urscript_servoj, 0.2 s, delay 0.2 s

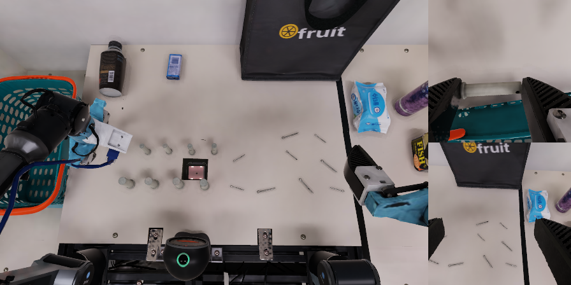R joints 1 40 -68 0 71 0, 199 -282 332, 77 2 -64, 4 -100 2, 96. L joints -11 94 -58 16 57 88, 302 292 56, 9 22 -97, -96 28 -3, 63. Camera 107 -24 691, 29 1 -96, 1 -100 -1
servoj([0.0101, 0.6988, -1.1782, -0.0075, 1.2471, -0.0086]) # right
rq_move(0) # right
servoj([-0.1979, 1.6399, -1.0183, 0.2785, 0.9932, 1.5353]) # left
rq_move(88) # left

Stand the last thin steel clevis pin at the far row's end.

servoj([-0.3082, 1.7806, -1.2334, 0.2690, 1.0833, 1.5869]) # left
rq_move(197) # left
